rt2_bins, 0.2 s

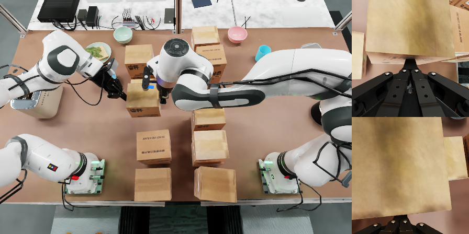R 285 92 289, 6 21 -98, 100 -4 5, 0. L 282 260 290, -30 -55 -78, -92 -3 38, 1. Camera -96 15 1025, 36 1 -93, 0 -100 -1

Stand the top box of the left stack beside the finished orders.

0 118 119 116 128 127 132 255 118 117 116 128 128 127 255
